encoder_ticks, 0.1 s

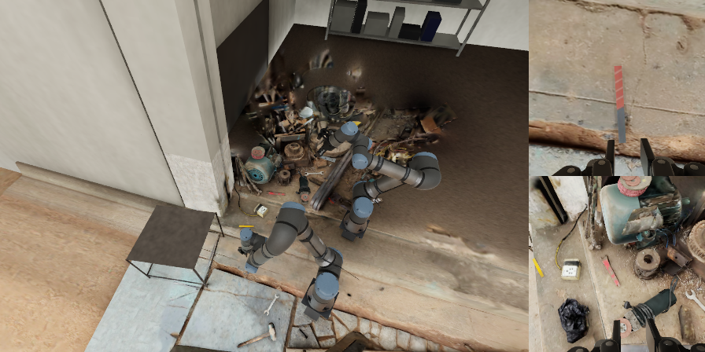R joints -72 -54 -111 -77 82 17, 377 -337 723, 48 1 -88, -2 -100 -2, 26. L joints -79 -128 -121 -22 90 78, 520 246 171, -1 -1 -100, -92 -39 1, 26. Camera 35 817 1882, 34 -55 -76, -85 -53 0
1225,1433,783,1169,2984,2239,26,1151,596,676,1795,3071,2933,26

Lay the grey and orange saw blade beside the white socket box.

1225,1433,783,1169,2984,2239,26,1155,599,667,1803,3076,2908,27
